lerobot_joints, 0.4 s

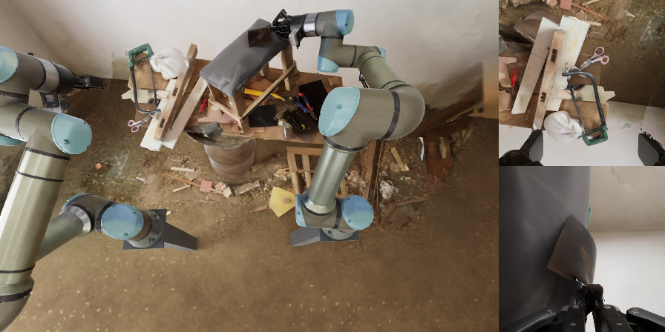R joints 83 -68 94 -156 -37 46, 729 -141 340, 48 75 -46, 24 39 89, 10. L joints 72 -127 111 -105 -82 -15, 378 458 445, 51 -1 -86, 0 100 -1, 88. Camera -152 -13 1092, 36 -2 -93, -4 -100 1
{"right_j1.pos": 83.1, "right_j2.pos": -67.6, "right_j3.pos": 93.6, "right_j4.pos": -155.6, "right_j5.pos": -37.1, "right_j6.pos": 46.4, "right_grip.pos": 11, "left_j1.pos": 72.1, "left_j2.pos": -126.8, "left_j3.pos": 111.2, "left_j4.pos": -104.6, "left_j5.pos": -82.0, "left_j6.pos": -15.4, "left_grip.pos": 100}

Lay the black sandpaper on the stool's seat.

{"right_j1.pos": 83.0, "right_j2.pos": -67.4, "right_j3.pos": 94.2, "right_j4.pos": -156.8, "right_j5.pos": -36.8, "right_j6.pos": 46.5, "right_grip.pos": 44, "left_j1.pos": 72.1, "left_j2.pos": -126.8, "left_j3.pos": 111.2, "left_j4.pos": -104.6, "left_j5.pos": -82.0, "left_j6.pos": -15.4, "left_grip.pos": 100}
